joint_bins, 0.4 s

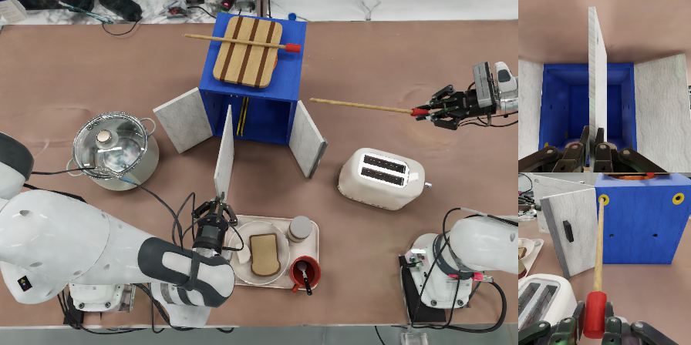R joints -2 -20 -17 -154 54 110 -131, 379 -445 259, 11 81 -57, 99 -13 1, 22. L joints -58 9 -45 -152 82 99 22, 158 139 176, 94 -14 -29, 15 99 0, 6. Camera -89 23 1036, 35 0 -94, -1 -100 0

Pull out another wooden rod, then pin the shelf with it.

127 129 129 128 128 128 128 0 128 128 128 128 128 128 128 1
